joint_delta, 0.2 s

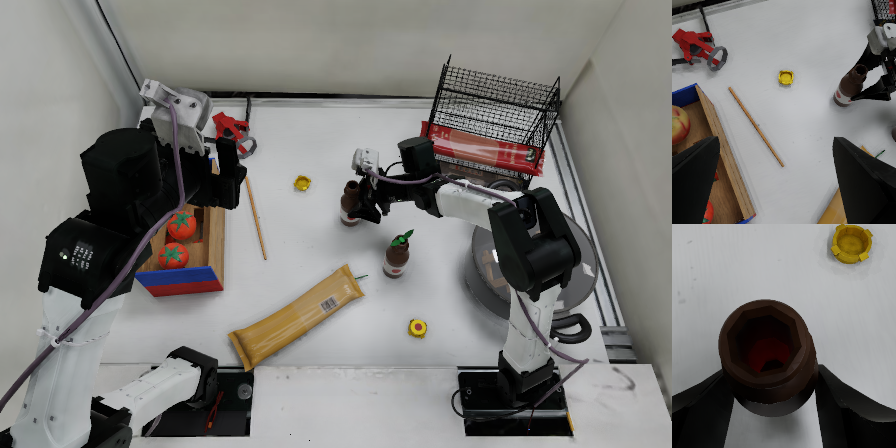R joints 25 115 71 4 -48 -33, 394 0 71, 16 89 -43, 99 -17 2, 50. L joints -21 58 92 -54 -2 0, 254 218 406, 89 -31 -34, -32 -95 1, 74. Camera -155 46 951, 49 -1 -87, 0 -100 1

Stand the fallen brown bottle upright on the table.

R501528499526492494458 L500500500500500500501
